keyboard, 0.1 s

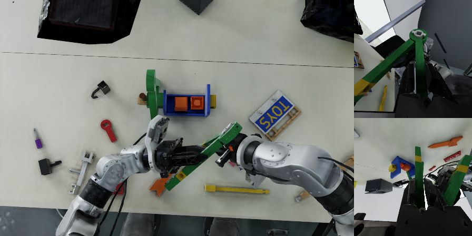R 83 695 119, -54 77 34, -67 -16 -73, 16. L 51 660 90, 88 -47 0, -38 -73 -56, 16. Camera 834, 0 97 24, 100 0 0

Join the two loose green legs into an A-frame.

R> s1 x16 L> x16
